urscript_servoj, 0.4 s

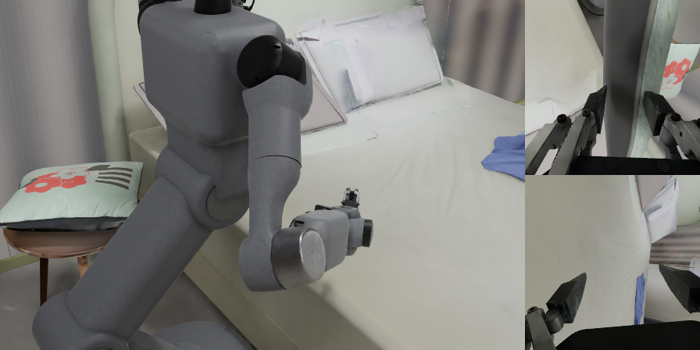R joints -97 50 16 116 -72 13 -1, 327 -84 164, 66 63 -41, 30 28 91, 87. L joints 62 59 -20 -111 -48 -22 79, 254 418 491, -27 11 -96, -87 40 29, 39. Camera -640 -1130 999, 49 74 -46, 83 -56 0
servoj([-1.6854, 0.8736, 0.2847, 2.0189, -1.2649, 0.2302, -0.0257]) # right
rq_move(4) # right
servoj([1.0896, 1.0253, -0.3570, -1.9444, -0.8344, -0.3800, 1.3841]) # left
rq_move(142) # left

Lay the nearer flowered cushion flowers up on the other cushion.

rq_move(1) # right
servoj([1.3199, 1.1518, -0.3025, -1.9522, -0.7870, -0.4159, 1.3920]) # left
rq_move(255) # left
